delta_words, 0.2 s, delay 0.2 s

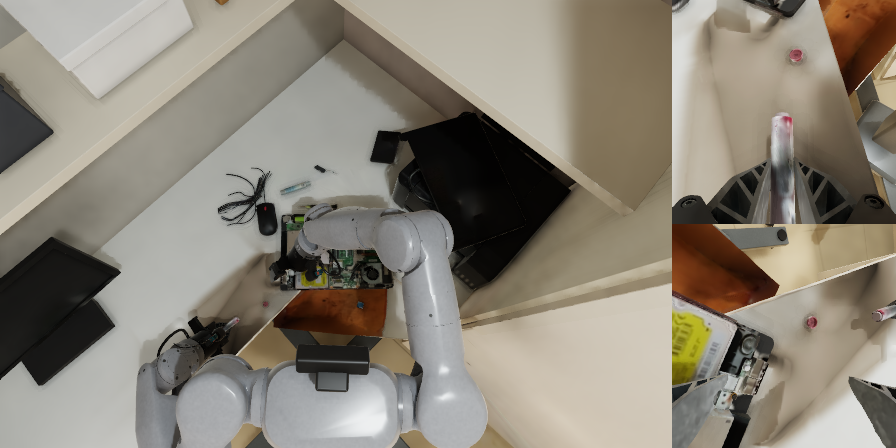R -136 1155 221, -48 81 -33, -73 -58 -36, 82. L -300 1187 81, 29 84 47, 61 21 -76, 15. Camera 1232, 1 95 31, 100 -1 0

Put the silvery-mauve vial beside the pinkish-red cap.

R right 0 L right 24 up 2 away 21 tipaway 17 cw 30 tipleft 17 close 15
